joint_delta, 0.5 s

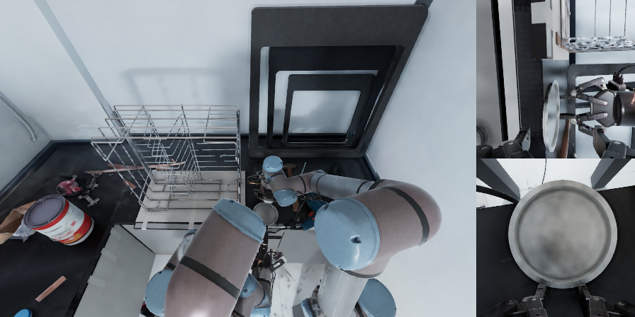R joints 108 -73 120 -138 -90 27, 428 -42 19, 2 -1 -100, 14 99 -1, 40. L joints -25 -66 148 -111 -20 -62, 262 -21 33, 98 -14 -17, 17 -3 99, 73. Camera -78 72 945, 65 3 -76, 3 -100 -2

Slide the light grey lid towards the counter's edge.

R506492512501501506499 L500500500500500500499
